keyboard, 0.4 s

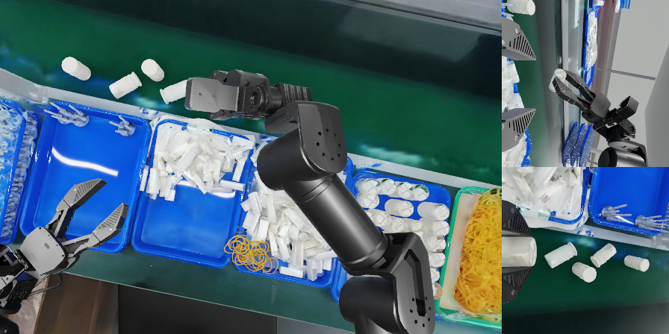R -73 731 175, -49 85 20, 10 -18 98, 37. L -256 671 -30, 70 15 70, 71 -19 -67, 62. Camera 920, 1 100 3, 100 -1 0

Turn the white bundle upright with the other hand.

R> d13 r40 s42 k2 q3 j10 x13 L> d58 f1 w7 i5 e7 l4
